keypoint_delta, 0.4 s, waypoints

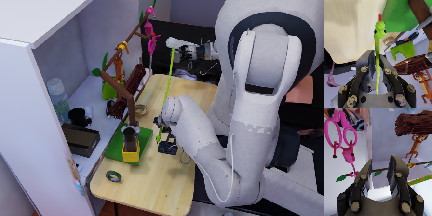R 42 742 1146, -99 10 4, -4 4 -100, 31. L -5 842 787, -25 83 50, -96 -28 -2, 7. Camera 957, 0 69 73, 100 0 0

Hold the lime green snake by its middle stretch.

R497481453496504478503499487 L504487486506479529492473533
